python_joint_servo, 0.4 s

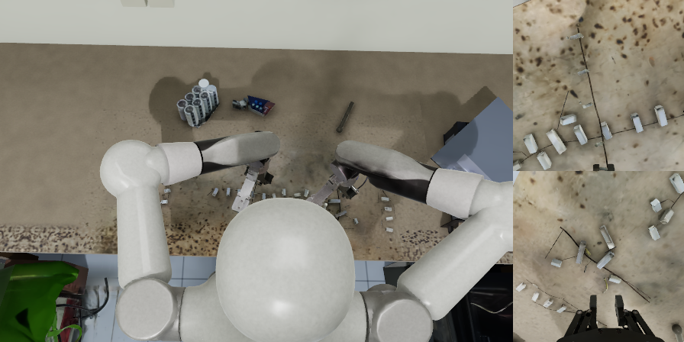R joints 117 45 -132 -113 12 20 65, 360 -219 118, 5 -12 -99, 77 64 -4, 23. L joints -94 12 117 -79 17 -39 -56, 409 30 51, 0 0 -100, 34 94 0, 10. Camera -10 37 1220, 36 0 -93, 2 -100 1
right.servo_j([2.051, 0.794, -2.310, -1.971, 0.209, 0.352, 1.136])
right.gripper.move(0.023)
left.servo_j([-1.633, 0.216, 2.042, -1.377, 0.298, -0.684, -0.974])
left.gripper.move(0.010)

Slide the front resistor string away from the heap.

right.gripper.move(0.024)
left.servo_j([-1.640, 0.237, 2.042, -1.397, 0.304, -0.687, -0.971])
left.gripper.move(0.000)
